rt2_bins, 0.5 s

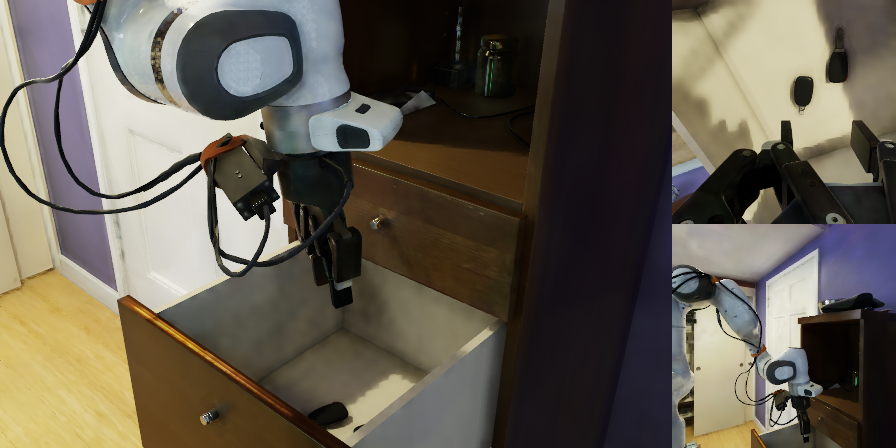R 465 -93 118, 11 -8 -99, 34 94 -4, 46. Camera 28 -562 512, 61 65 -45, 73 -69 0

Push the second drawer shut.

0 80 129 130 134 143 138 139
